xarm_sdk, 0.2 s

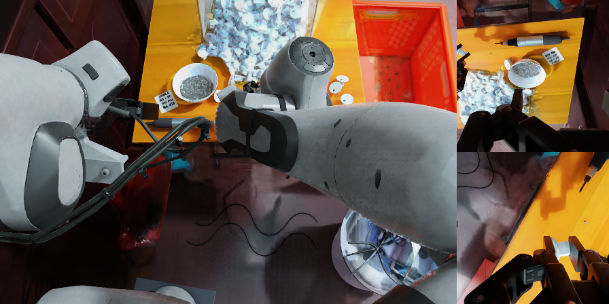R 469 66 58, 17 29 -94, 74 60 31, 24. L 346 273 276, 46 1 -89, -2 100 1, 88. Camera 73 -1 810, 37 14 -92, 16 -98 -9
right.set_servo_cartesian([469.2, 66.0, 58.3, 161.6, -6.4, 131.0])
right.set_gripper_position(226)
left.set_servo_cartesian([346.3, 273.4, 275.5, 179.6, 27.6, -179.2])
left.set_gripper_position(844)

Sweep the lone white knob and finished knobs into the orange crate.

right.set_servo_cartesian([487.4, 45.2, 62.1, 151.9, -7.5, 129.2])
right.set_gripper_position(3)
left.set_gripper_position(850)
